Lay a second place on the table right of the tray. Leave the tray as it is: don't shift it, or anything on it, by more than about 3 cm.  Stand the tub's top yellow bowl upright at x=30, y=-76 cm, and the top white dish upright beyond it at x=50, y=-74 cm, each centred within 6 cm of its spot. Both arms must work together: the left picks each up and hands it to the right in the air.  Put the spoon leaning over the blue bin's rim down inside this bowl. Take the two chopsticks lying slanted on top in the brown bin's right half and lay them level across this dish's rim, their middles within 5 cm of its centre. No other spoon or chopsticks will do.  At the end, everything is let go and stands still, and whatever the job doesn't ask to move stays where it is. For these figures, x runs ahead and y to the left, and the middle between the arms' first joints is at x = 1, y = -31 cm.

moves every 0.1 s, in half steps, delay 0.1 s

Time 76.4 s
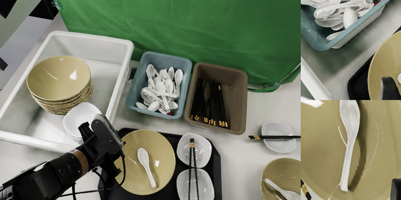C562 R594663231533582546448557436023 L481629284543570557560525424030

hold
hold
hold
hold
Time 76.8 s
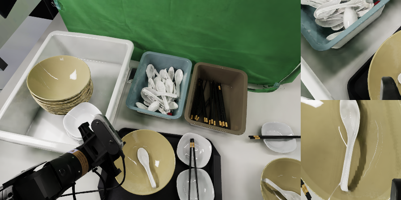C562 R594663231533582546448557436023 L481629284543570557560525424030

hold
hold
hold
hold
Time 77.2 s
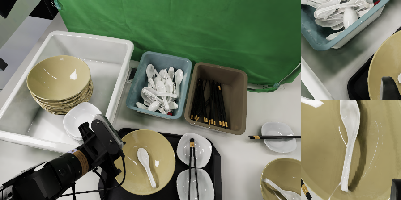C562 R594663231533582546448557436023 L481629284543570557560525424030

hold
hold
hold
hold
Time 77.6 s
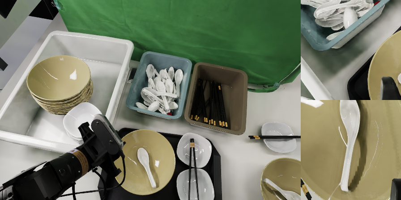C562 R594663231533582546448557436023 L481629284543570557560525424030

done
